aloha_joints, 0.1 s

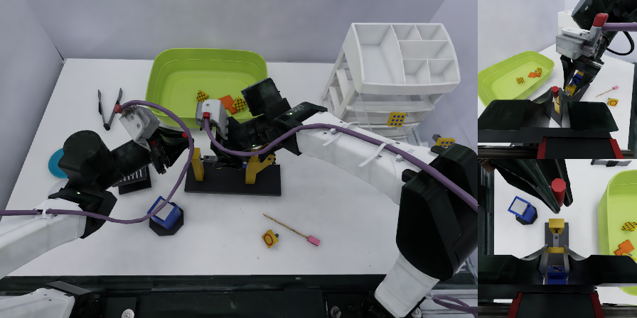R joints 36 108 79 -22 -39 -36, 326 36 129, 5 80 -60, 100 -6 0, 34. L joints -17 78 27 49 36 0, 332 102 196, 60 -80 -2, -80 -60 0, 12. Camera -3 6 704, 49 -3 -87, -1 -100 3
[-0.299, 1.353, 0.478, 0.861, 0.636, 0.004, 0.13, 0.632, 1.880, 1.385, -0.379, -0.676, -0.637, 0.37]

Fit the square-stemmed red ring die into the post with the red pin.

[-0.299, 1.353, 0.478, 0.861, 0.636, 0.004, 0.00, 0.631, 1.879, 1.395, -0.370, -0.698, -0.642, 0.00]
